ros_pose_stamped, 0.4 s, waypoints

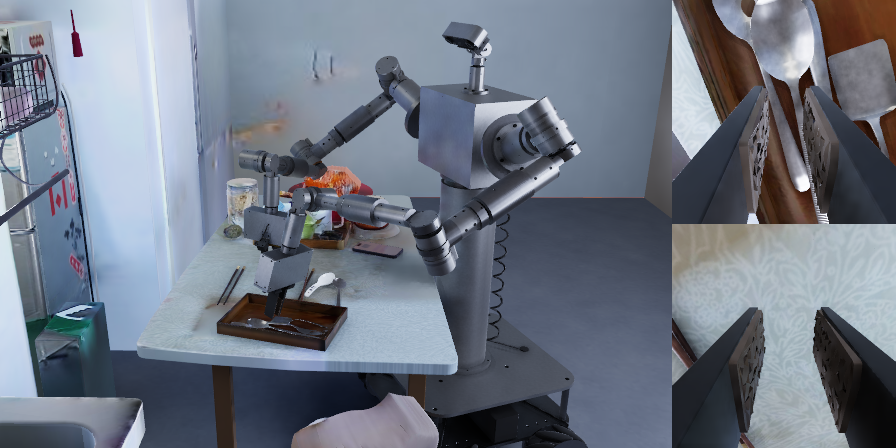R 494 -127 67, 6 2 -100, 67 -74 2, 24. L 553 117 61, 23 -9 -97, -81 -56 -14, 16. Camera 936 1614 847, -32 -88 -34, -94 34 0
right_pose: {position: {x: 0.4943, y: -0.1266, z: 0.0669}, orientation: {x: -0.933, y: -0.358, z: -0.030, w: 0.000}}
right_gripper: {position: 0.0242}
left_pose: {position: {x: 0.5526, y: 0.1170, z: 0.0615}, orientation: {x: -0.875, y: 0.467, z: -0.125, w: 0.013}}
left_gripper: {position: 0.0164}

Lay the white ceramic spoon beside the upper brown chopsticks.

right_pose: {position: {x: 0.3758, y: -0.0799, z: 0.0505}, orientation: {x: -0.945, y: -0.327, z: -0.003, w: 0.003}}
right_gripper: {position: 0.0249}
left_pose: {position: {x: 0.5526, y: 0.1171, z: 0.0613}, orientation: {x: -0.875, y: 0.467, z: -0.125, w: 0.013}}
